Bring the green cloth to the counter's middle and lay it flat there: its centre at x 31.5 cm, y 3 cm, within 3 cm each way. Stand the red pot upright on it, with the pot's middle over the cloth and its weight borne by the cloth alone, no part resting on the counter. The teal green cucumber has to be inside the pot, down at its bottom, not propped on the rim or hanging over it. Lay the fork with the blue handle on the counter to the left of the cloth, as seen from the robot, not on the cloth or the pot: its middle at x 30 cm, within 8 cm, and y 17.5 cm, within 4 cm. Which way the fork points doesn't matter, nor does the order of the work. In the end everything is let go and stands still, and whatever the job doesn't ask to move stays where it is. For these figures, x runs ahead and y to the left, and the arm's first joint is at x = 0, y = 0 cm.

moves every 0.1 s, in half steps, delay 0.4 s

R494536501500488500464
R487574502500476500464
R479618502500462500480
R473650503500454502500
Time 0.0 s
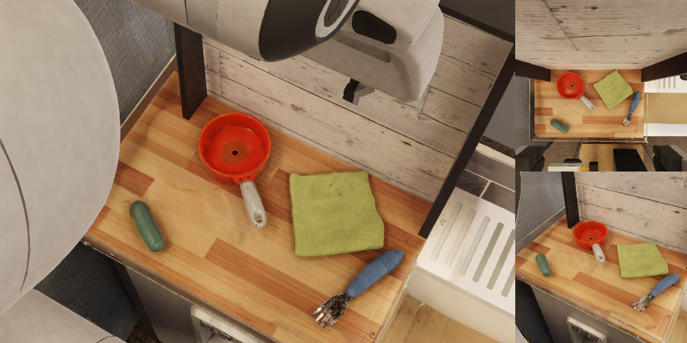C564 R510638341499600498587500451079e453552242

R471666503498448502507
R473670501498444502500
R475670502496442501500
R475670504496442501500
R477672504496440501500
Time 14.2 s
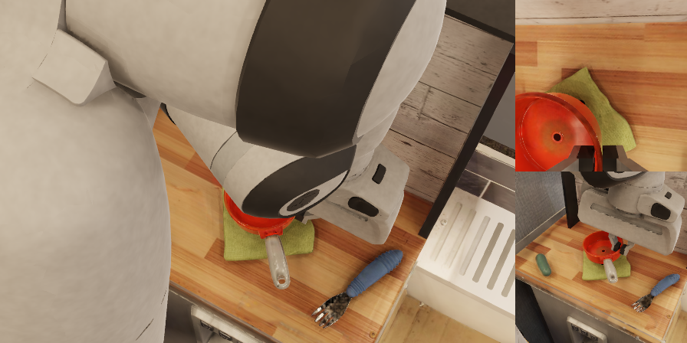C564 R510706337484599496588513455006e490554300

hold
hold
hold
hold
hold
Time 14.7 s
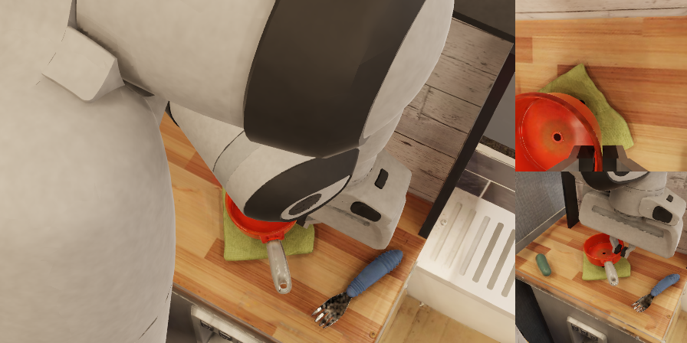C564 R511707337483598496589513456006e491555301

hold
R502516500
R502532502
R502538502
R504540503
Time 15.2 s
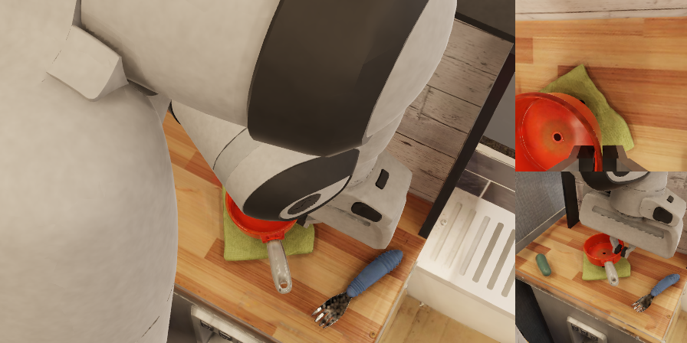C564 R511707337483598496589514456006e492555302

R504530503
R504518503
R504510503500500498516
R502508502500500498516
R502508502500500498515
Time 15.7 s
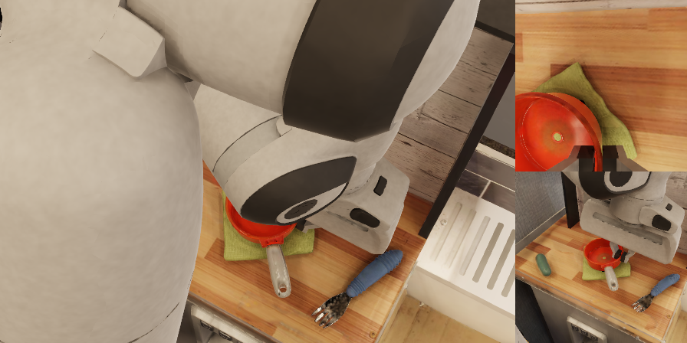C564 R511712337482598496588515456006e494558304

R502506502
hold
hold
hold
hold
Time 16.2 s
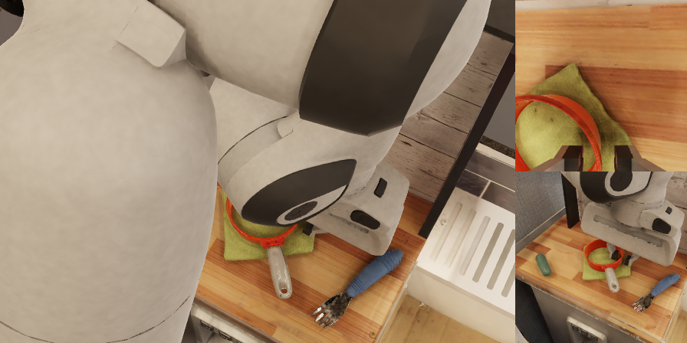C564 R511713337482598496589514456021e496559306

R498474500
R498450500
R523434474498518489500
R544422445495534481500
R565434412492550474500
R574450391493558472500
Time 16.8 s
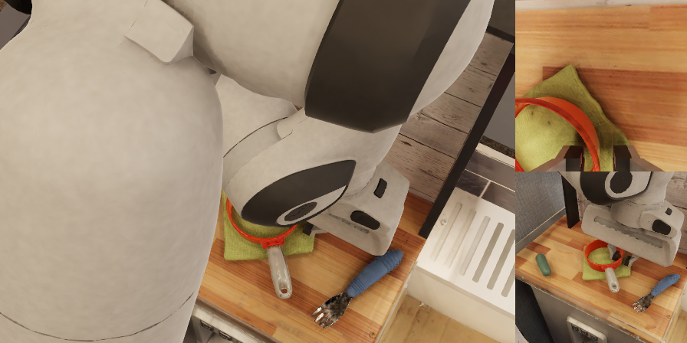C564 R511713338483598497589514456021e496559306

R563484400497554473513
R548514415500546478513
R521518449501528486508
R505518472499516494500
R496510489498510498500
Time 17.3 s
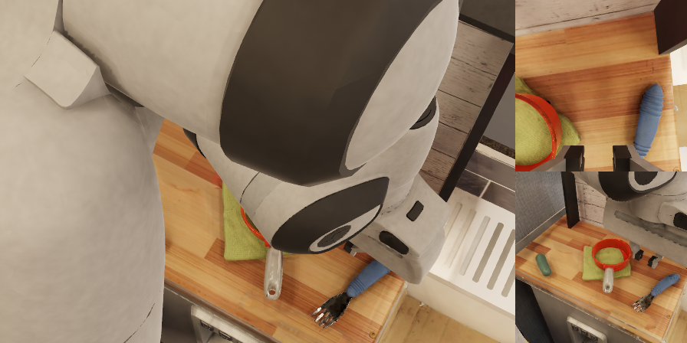C564 R526705325497600497574500433026e492554299

R492504499498506500500
R491500503
R491500503
R494500501
R496500497
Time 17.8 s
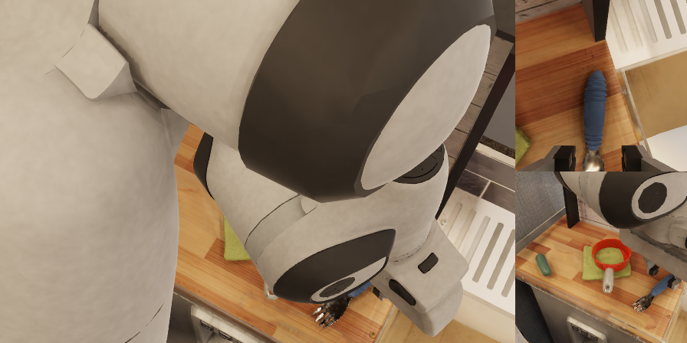C564 R530707318503600497567496426033e495556299

R497500495
R497500495
R499500496
hold
hold
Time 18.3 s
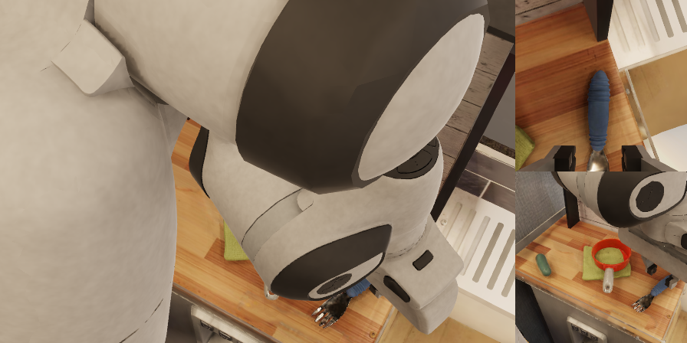C564 R529707319503600496565495424033e494556300

hold
hold
R501500506502502500505
R504500511502502500505
R507502516
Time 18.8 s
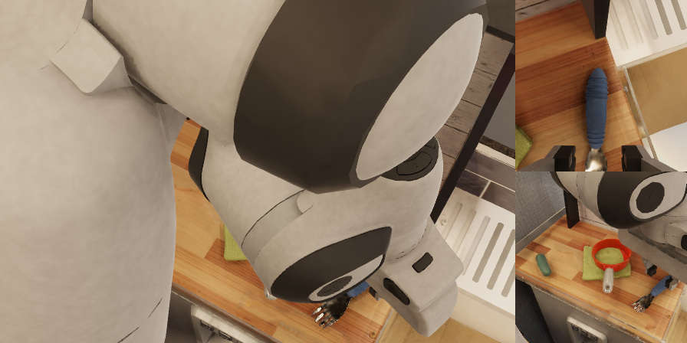C564 R529707318503600496565495424033e494556300

R513502521502504500500
R514504523
R511504520
R507506516
R504506511
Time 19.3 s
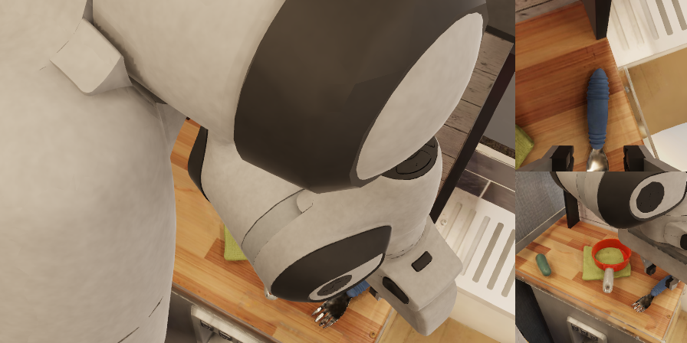C564 R529707319503600496565495424036e494556300

R502506511
R502512511
R502518511
R503522509
R505524505
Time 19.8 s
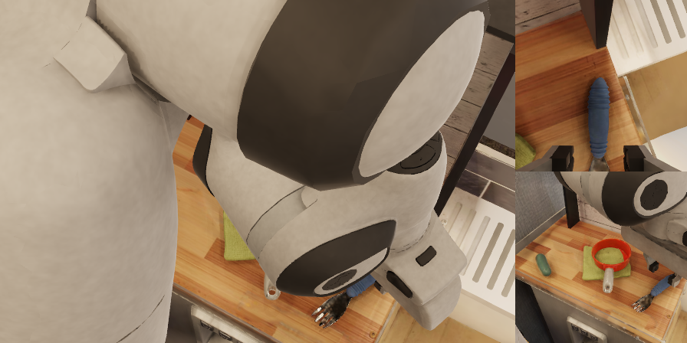C564 R530707320504600497564495423036e495556301

R508526503
R508526503
R508522503
R508522503
R509522504
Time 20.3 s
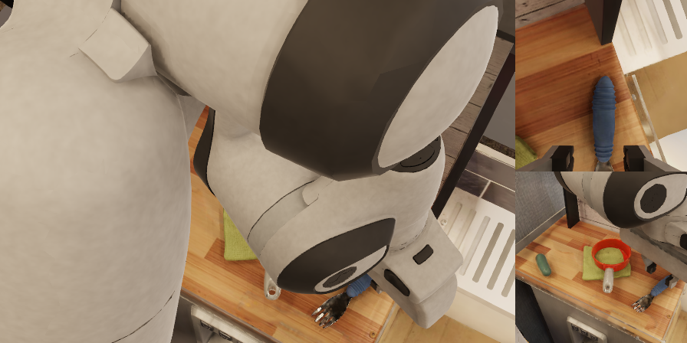C564 R529710321502600496564496423036e497558302

R509522506
R509524506
R507524505
R507526505
R508522503
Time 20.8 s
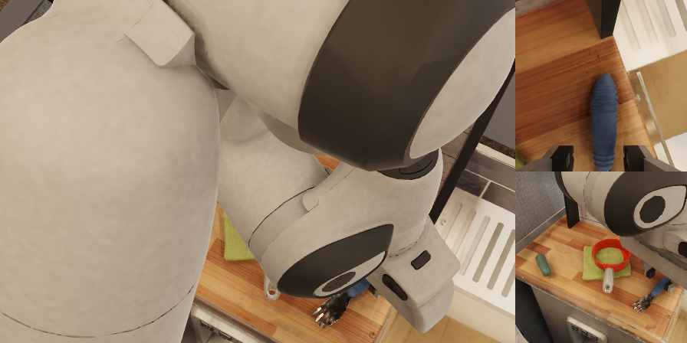C564 R529713321502600496564496423036e500560305

R507520505
R509516506
R509512506
R507510505
R507508505
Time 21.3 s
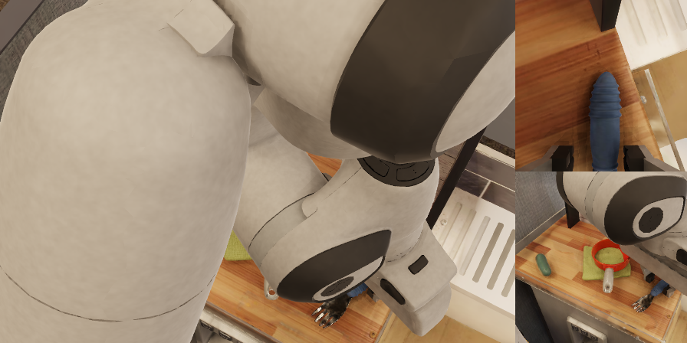C564 R529716321502600496564496423036e503563307

R507506505
R500500500500500500500
hold
R500498500
R500496500
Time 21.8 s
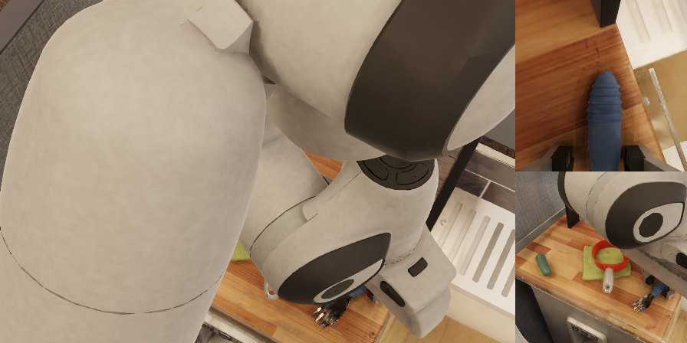C564 R530718321502600496564496423036e505564308

R500494498
R500494498
R500494498
R500492498
R498492498500500500464
R498492498500500500464
R500492498500500500479
R500492498500500500483
R500492498500500500483
R498492500500500500483
R498492500
R498494500
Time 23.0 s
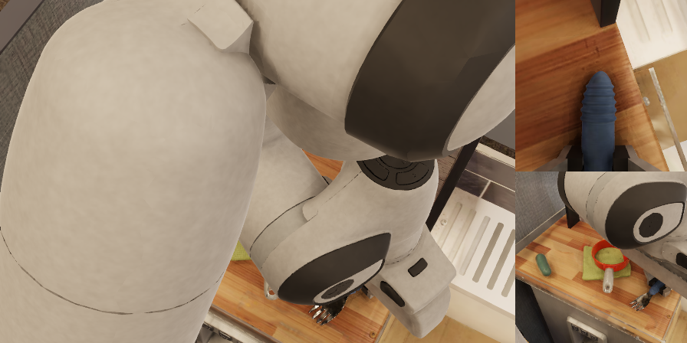C564 R530718321502600495564495423018e505564308

R500496500
hold
hold
hold
hold
R500478500
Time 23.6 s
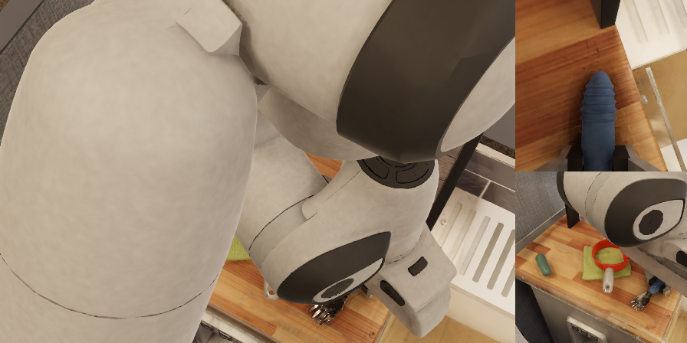C564 R529716321502600496564496423018e504563307

R500454500
R479424515502478500490
R456400529502456500490
R416414550504436501490
R384434567506424501490
R363462573506420503490
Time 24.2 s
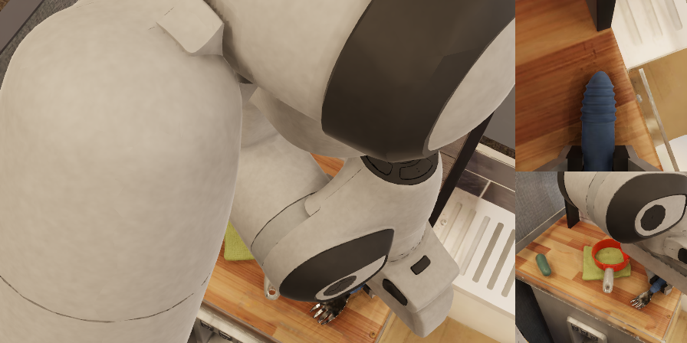C564 R530713321502600495565495424018e499560305

R363482571504418503490
R370494570502420500490
R373498573500420498490
R374500577500422498490
R376500581502424498490
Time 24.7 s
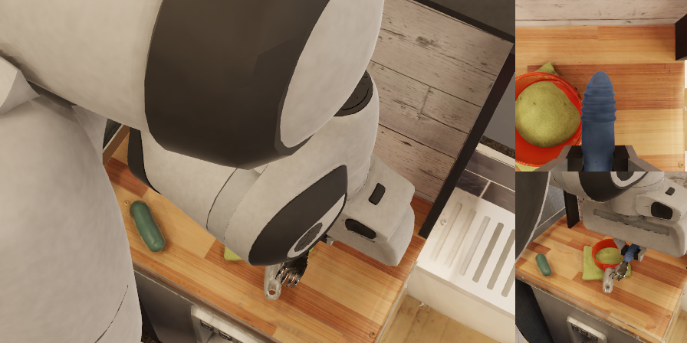C564 R510702333502600498591497458018e482552299

R379510584502426498490
R383520587500428498490
R410550571500436498490
R437580556499444496490
R471576535498462498490
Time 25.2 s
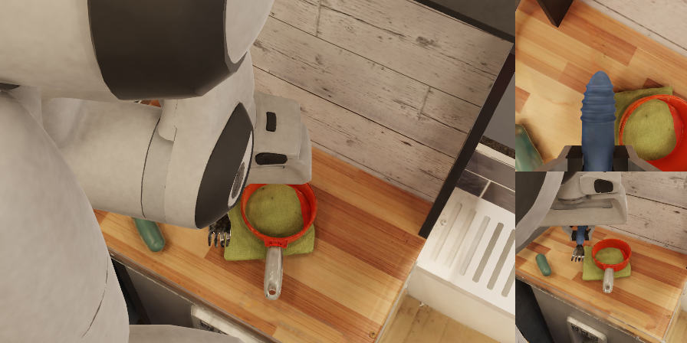C564 R485701346503600500600497505018e473552301

R492564523498478498490
R501546518500488498490
R503528519502492500490
R501520516502492500490
R501516514504494501490
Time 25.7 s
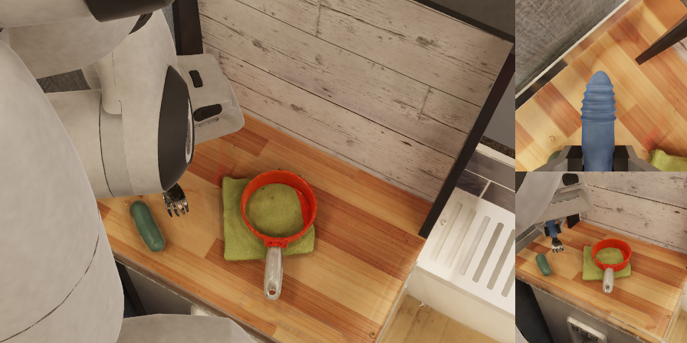C564 R472706354504600501594496533018e467555308

R502516511
R501514506
R501510504
R500504502
hold
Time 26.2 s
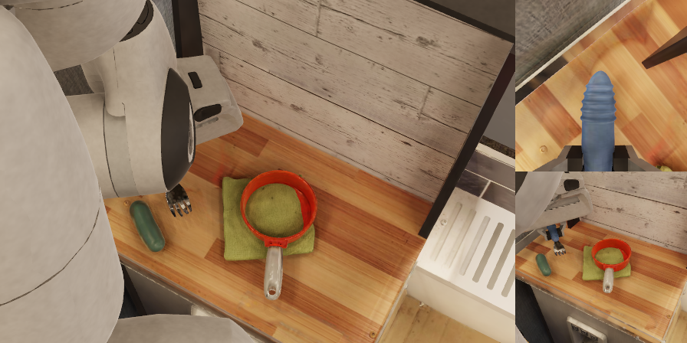C564 R472709356504600502593496536018e467558313

R500496500
R500494500
R500494498
R500494498
R500494498
